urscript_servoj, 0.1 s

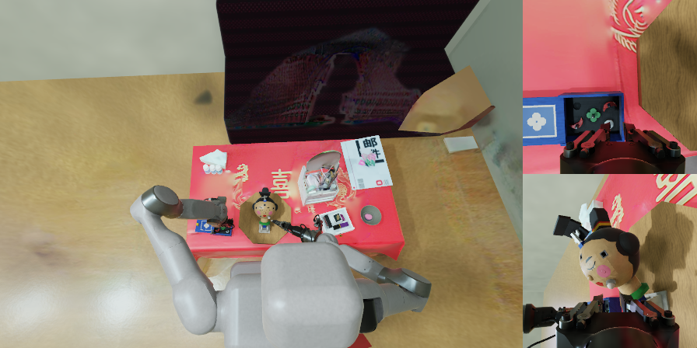R joints -55 40 -27 98 109 -9 -7, 369 -19 159, 47 77 -43, -8 -45 -89, 24. L joints -30 -59 123 -93 -145 14 -19, 374 224 73, 1 -6 -100, -13 -99 6, 17. Camera 37 33 1491, 41 0 -91, -3 -100 -2
servoj([-0.9612, 0.6922, -0.4746, 1.7148, 1.8958, -0.1505, -0.1194]) # right
rq_move(185) # right
servoj([-0.5263, -1.0363, 2.1395, -1.6163, -2.5236, 0.2470, -0.3347]) # left
rq_move(205) # left

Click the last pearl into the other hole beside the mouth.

rq_move(188) # right
servoj([-0.5187, -1.0443, 2.1445, -1.6224, -2.5296, 0.2346, -0.3608]) # left
rq_move(208) # left
